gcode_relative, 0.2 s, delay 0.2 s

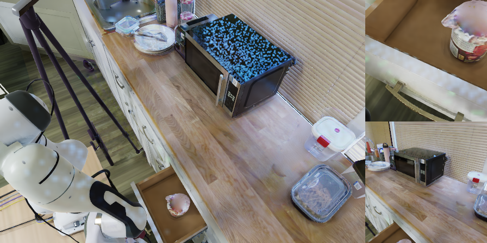R 139 -227 -73, 41 21 -89, 44 -90 0, 0. Camera 178 -485 983, 30 49 -82, 85 -53 0

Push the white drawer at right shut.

G91 G1 X-0.3 Y-0.4 Z-6.7
